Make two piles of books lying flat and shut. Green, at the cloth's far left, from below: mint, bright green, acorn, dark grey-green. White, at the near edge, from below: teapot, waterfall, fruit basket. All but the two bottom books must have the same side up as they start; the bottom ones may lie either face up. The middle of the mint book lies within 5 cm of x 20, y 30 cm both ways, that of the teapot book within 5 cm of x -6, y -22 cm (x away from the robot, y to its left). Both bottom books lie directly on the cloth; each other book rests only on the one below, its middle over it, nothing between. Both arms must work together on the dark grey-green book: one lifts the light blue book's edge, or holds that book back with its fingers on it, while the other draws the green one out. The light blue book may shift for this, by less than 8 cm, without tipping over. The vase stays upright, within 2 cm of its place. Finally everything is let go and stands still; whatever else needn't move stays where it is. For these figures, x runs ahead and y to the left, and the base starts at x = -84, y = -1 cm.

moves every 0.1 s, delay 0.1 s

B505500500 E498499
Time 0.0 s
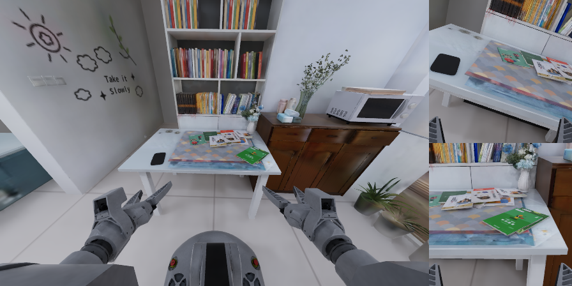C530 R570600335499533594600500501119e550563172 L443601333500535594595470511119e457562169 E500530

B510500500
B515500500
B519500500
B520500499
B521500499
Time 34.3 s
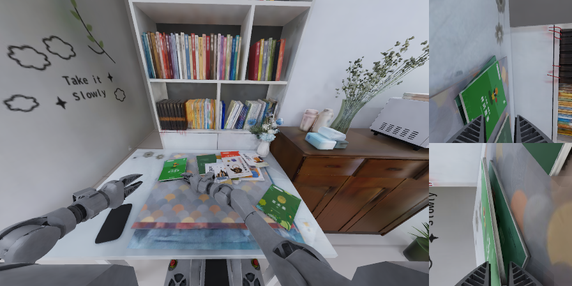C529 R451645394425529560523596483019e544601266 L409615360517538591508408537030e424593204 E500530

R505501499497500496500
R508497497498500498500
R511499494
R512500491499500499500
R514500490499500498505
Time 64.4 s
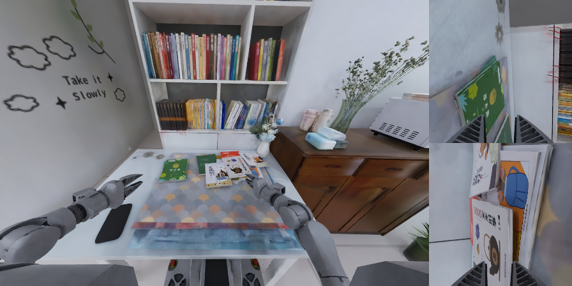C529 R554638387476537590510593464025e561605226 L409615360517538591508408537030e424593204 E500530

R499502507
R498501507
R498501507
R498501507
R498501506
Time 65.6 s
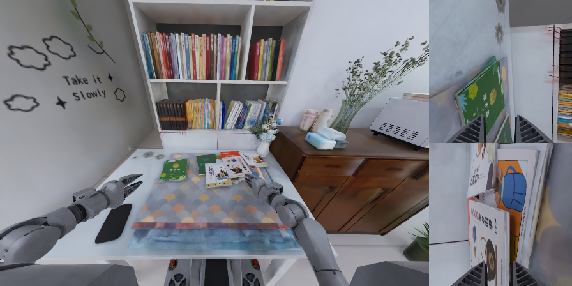C529 R554640390476537590510593464025e561606229 L409615360517538591508408537030e424593204 E500530

hold
hold
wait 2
R500507503
R500514506499500500500
R500513506
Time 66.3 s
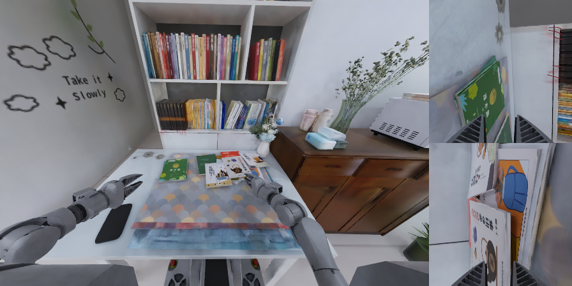C529 R554642391476537590510593465025e560606230 L409615360517538591508408537030e424593204 E500530

R499506505
R498502509
R497501514
R497500515
R497500514
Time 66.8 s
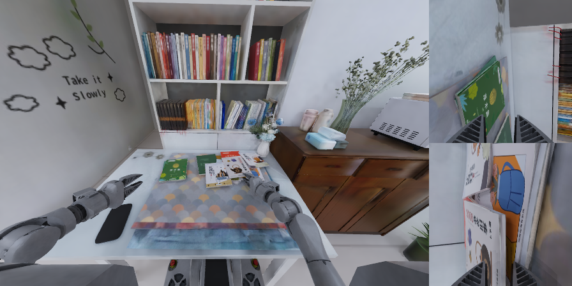C529 R553644395476537590510593464025e560606235 L409615359517538591508408537030e424593204 E500530

R497501513
R497501513
R498494507506500501492
R500487502513500503492
R500492497513500504480
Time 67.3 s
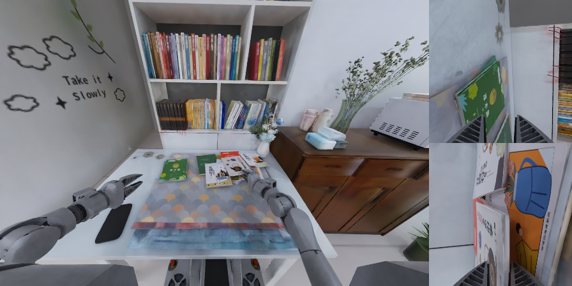C529 R552641402476530592509595471019e559607239 L409615360517538591508408537030e424593204 E500530

R500500494511500503485
R500502495506500502500
R499503496
R499500497501499501500
R499499497
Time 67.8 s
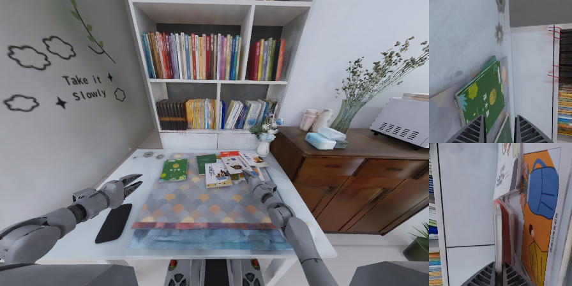C529 R552638401476517596505599484004e560607237 L409615360517538591508408537030e424593204 E500530

R499501497
R500502498
R500502498
R500502498
R500501498
hold
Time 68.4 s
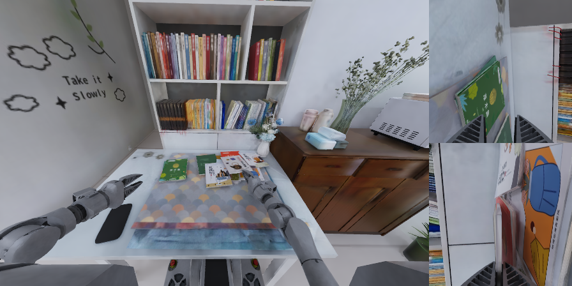C529 R551638401475516595505599485004e560607237 L409615360517538591508408537030e424593204 E500530

hold
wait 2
R501487496504500501497
R502475493508500502497
R503475485508501502497
R504480480507502501497
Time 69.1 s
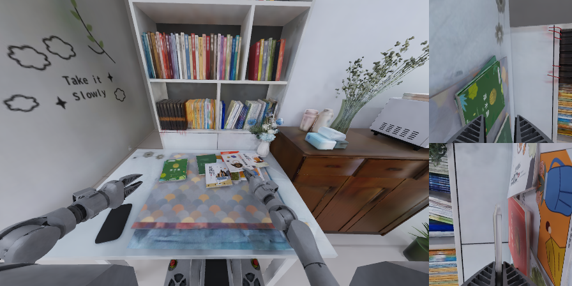C529 R552632398475509596503600491004e560606234 L409615360517538591508408537030e424593204 E500530

R506489471504503501497
R510497466502503500497
R507501474
R507505474500503500497
R508505468500504500497
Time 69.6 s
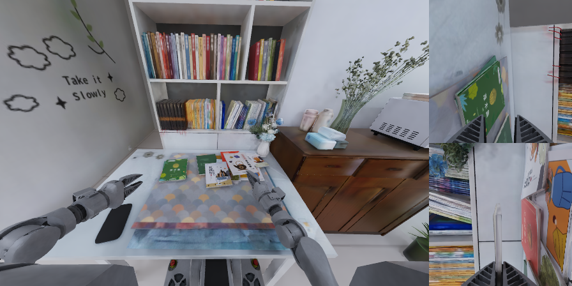C529 R554627386477503597501600498004e559604221 L409615359517538591508408537030e424593204 E500530

R510508464499504500497
R510507463499504499497
R510507463499504499497
R509508463499504500497
R510508463498504500497e487483471
